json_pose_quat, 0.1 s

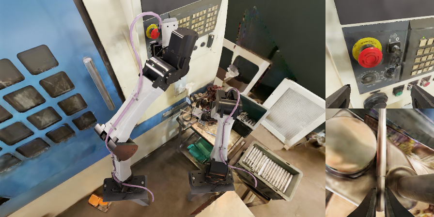R 430 -236 59, 54 41 -73, 81 -50 32, 9. L 386 -20 688, 97 17 -17, 18 -98 0, 66. Camera -145 14 1046, 56 -2 -83, -8 -100 -3
{"right": {"position": [0.430, -0.236, 0.059], "rotation": [0.031, -0.785, -0.498, -0.366], "gripper": 0.009}, "left": {"position": [0.386, -0.020, 0.688], "rotation": [0.057, -0.763, -0.068, -0.640], "gripper": 0.066}}

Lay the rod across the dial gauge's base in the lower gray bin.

{"right": {"position": [0.424, -0.249, 0.071], "rotation": [0.021, -0.789, -0.498, -0.358], "gripper": 0.000}, "left": {"rotation": [0.057, -0.764, -0.067, -0.640]}}
